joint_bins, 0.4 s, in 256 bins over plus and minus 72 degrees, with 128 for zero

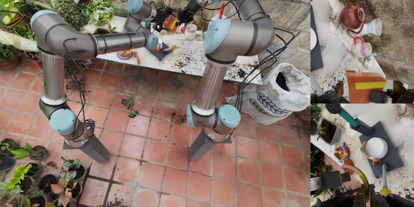R joints 82 -74 80 -84 -54 155, 598 -204 263, -8 61 -79, 20 -77 -61, 9. L joints 41 -63 86 -166 -98 96, 609 -154 268, 41 -68 -61, 30 -53 79, 87. Camera -355 -7 947, 49 -4 -87, -4 -100 2

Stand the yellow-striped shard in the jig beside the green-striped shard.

142 140 126 93 115 106 0 132 118 133 161 129 141 134
